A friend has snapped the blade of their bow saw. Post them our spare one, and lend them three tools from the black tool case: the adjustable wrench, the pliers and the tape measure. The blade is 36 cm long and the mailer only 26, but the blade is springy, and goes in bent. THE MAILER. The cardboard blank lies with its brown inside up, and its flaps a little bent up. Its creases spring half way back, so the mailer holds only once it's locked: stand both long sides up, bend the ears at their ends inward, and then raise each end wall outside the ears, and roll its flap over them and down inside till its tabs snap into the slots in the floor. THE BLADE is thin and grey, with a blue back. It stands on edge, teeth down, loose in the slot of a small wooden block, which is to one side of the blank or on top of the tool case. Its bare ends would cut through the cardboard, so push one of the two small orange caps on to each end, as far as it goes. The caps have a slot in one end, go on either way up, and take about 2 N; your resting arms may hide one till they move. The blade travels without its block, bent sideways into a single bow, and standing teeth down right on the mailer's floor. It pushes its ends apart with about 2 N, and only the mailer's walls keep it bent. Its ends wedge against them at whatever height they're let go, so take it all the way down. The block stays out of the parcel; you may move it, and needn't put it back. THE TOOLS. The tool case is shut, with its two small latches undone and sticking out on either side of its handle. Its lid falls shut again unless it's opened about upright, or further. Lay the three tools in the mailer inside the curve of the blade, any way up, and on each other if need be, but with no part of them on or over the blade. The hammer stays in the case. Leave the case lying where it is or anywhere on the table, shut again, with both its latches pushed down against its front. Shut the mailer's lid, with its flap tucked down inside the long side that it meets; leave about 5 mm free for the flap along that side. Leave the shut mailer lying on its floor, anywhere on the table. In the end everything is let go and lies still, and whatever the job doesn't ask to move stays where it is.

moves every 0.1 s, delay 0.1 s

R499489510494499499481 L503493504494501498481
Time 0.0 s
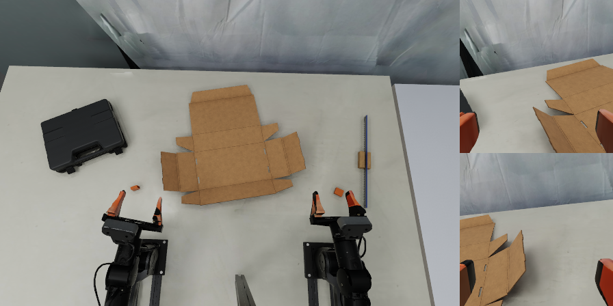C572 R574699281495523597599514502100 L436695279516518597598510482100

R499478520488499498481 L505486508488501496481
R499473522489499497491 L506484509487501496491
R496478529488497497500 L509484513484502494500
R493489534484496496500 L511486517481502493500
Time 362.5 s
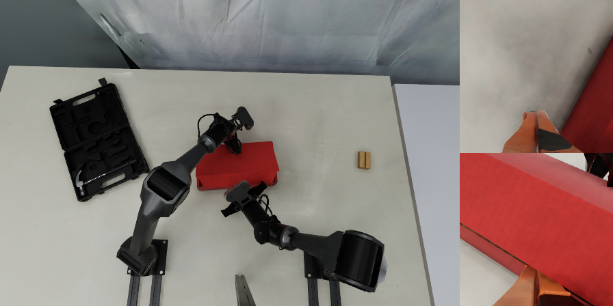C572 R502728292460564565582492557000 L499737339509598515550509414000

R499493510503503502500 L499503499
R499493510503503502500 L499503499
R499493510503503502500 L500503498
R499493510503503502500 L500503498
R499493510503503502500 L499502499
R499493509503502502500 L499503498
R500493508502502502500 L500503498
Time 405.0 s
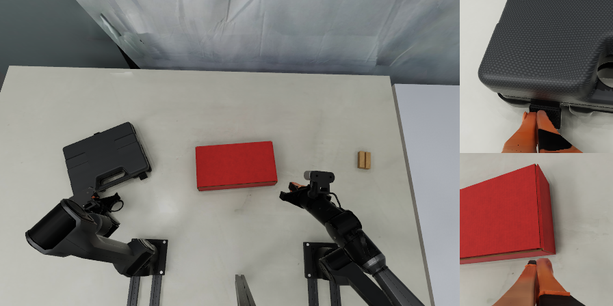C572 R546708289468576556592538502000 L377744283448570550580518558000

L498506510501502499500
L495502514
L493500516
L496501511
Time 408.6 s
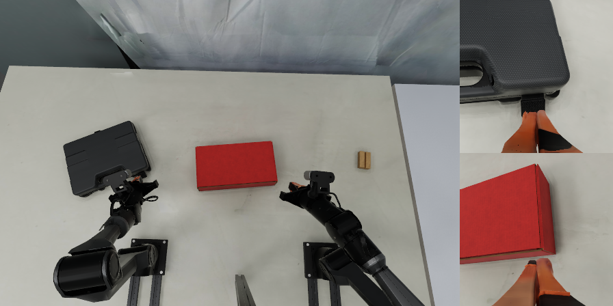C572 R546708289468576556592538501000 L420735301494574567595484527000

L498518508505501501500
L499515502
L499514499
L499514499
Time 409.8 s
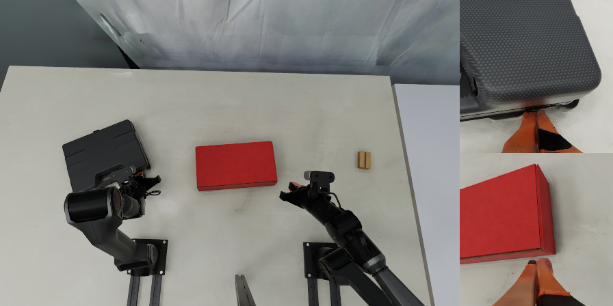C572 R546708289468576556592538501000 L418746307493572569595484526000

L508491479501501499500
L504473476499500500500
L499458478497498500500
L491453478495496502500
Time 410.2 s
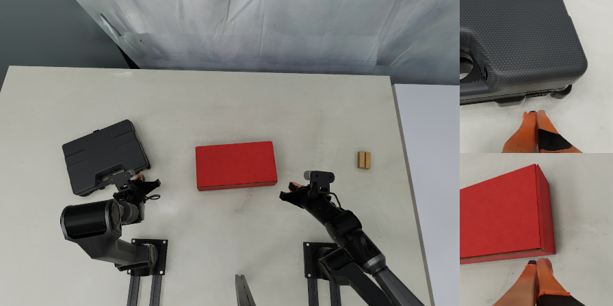C572 R546708289468576556592538501000 L419740302493571570595484526000

L485454476493495503500
L478457474492493504500
L474458474492493505500
L472460473492492507500
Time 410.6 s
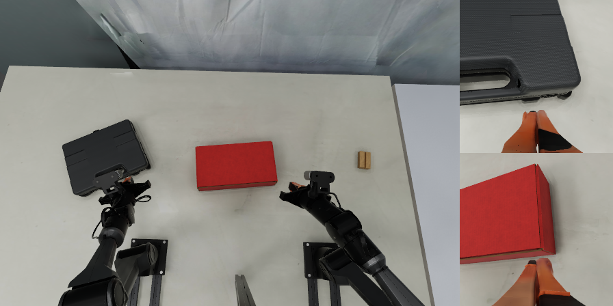C572 R546708289468576556592538501000 L412721295485575565593489534000

L470460473492492508500
L479473480494494506500
L490487488496497503500
L497496495
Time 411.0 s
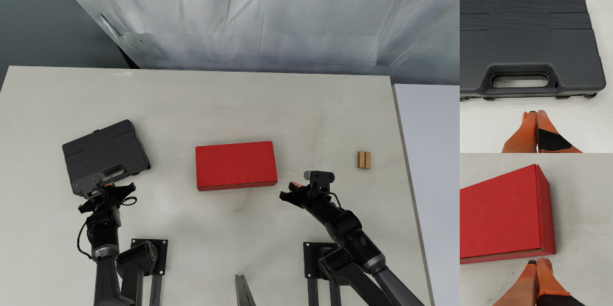C572 R546708289468576556592538501000 L405712289476578558591497541000

L498498498
L498498499
L498497499
L498497499
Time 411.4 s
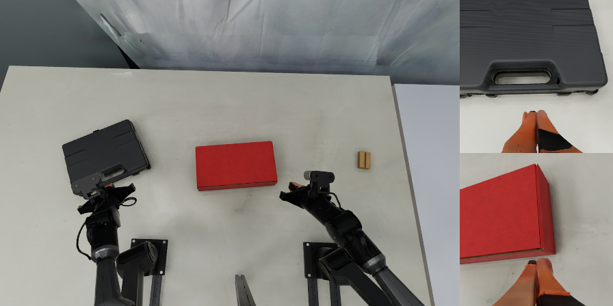C572 R546708289468576556592538501000 L405712288476578557591498541000

L498497499
L498497499
L498497499
L498497499
L498497499
L498498500
L498498500
R500500500500501500540 L498498500501500501540
R500500500500501500540 L498498500501500501540
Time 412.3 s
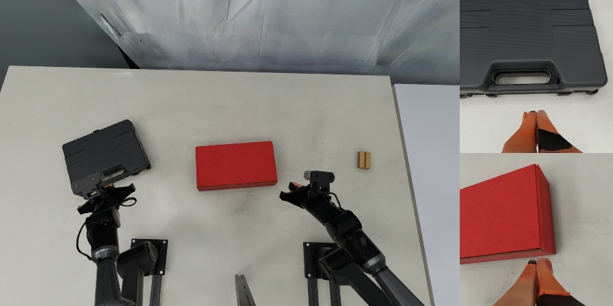C572 R546708289468576556592538501007 L405712288476578557591498541006

R500500500500501500540 L499498500500500501540
R500500500500500500527 L499498500501500500529
R499500500500499499514 L499498500501499500515
hold
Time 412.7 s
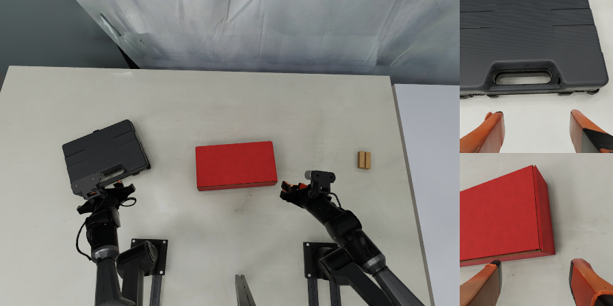C572 R547708289468576557592539499058 L405712288476578557592498540057

L499498500
L499498500
L499498500
L499498500
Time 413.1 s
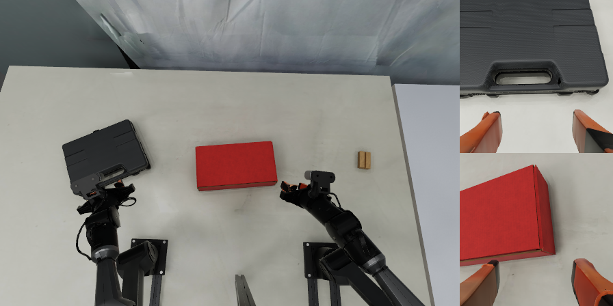C572 R547708289468576557592539500060 L405712288476578557591498541060

L499498500
hold
L499498500
hold
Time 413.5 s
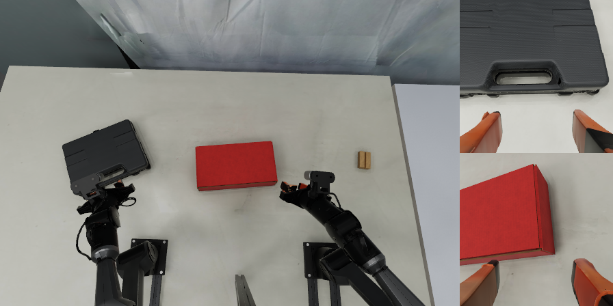C572 R546708289468576557592538500060 L405712288476578557591498541060

L499498500
hold
L499498500
hold
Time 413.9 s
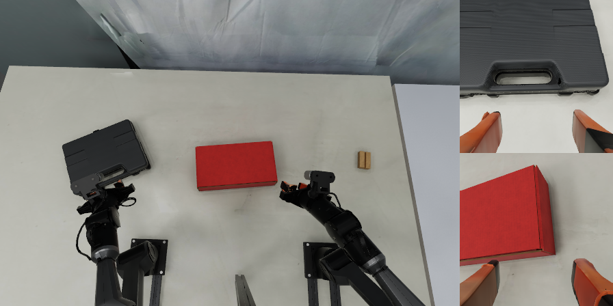C572 R546708289468576557592538500060 L405712288476578558591498541060

hold
hold
hold
hold
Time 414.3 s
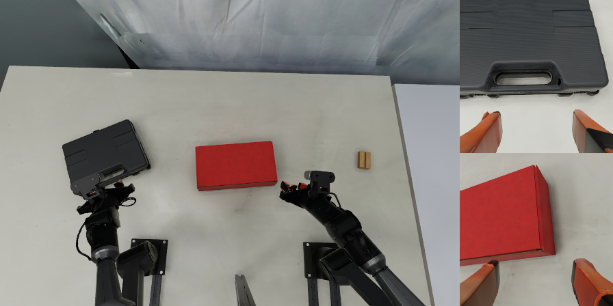C572 R546708289468576557592538500060 L405711288476578558591498541060

hold
hold
hold
hold
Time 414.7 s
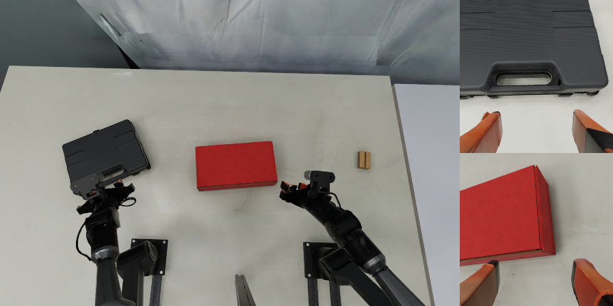C572 R546708289468576557592538500060 L405711288476578558591498541060

done
